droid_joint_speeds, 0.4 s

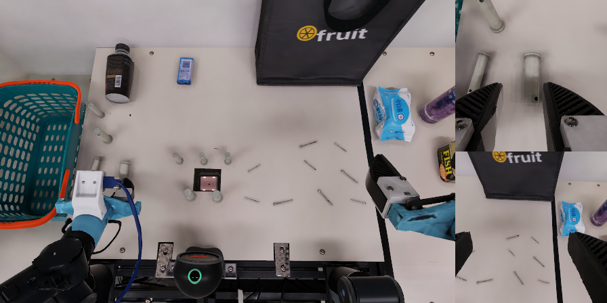R joints 1 40 -68 0 71 0, 199 -282 332, 77 2 -64, 4 -100 2, 96. L joints -44 55 -10 62 36 -85, 218 256 52, 67 8 -74, -3 -99 -14, 38. Camera 107 -24 691, 29 1 -96, 1 -100 -1

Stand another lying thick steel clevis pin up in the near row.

[0.00, 0.00, 0.00, 0.00, 0.00, 0.00, 0.00, 0.11, 0.23, 0.07, 0.50, -0.18, -0.48, 0.59]
